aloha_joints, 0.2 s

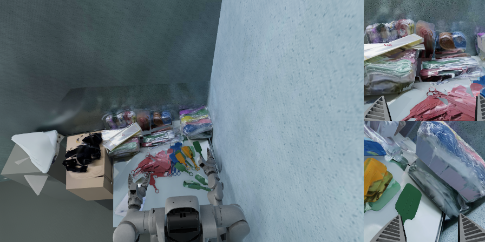R joints -81 -1 -5 -126 -53 -22 24, 518 -202 85, 89 5 -46, 37 -66 65, 77. L joints 129 -4 -9 -163 -5 18 -7, 328 265 218, 92 0 -40, 0 -100 0, 119. Camera -123 1 1455, 57 -3 -82, -7 -100 -1
[2.245, -0.075, -0.161, -2.839, -0.094, 0.308, -0.120, 0.99, -1.420, -0.012, -0.088, -2.205, -0.930, -0.389, 0.413, 0.64]

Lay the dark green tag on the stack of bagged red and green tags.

[2.245, -0.075, -0.161, -2.839, -0.094, 0.308, -0.120, 0.99, -1.363, 0.062, -0.094, -2.215, -0.914, -0.504, 0.486, 0.47]
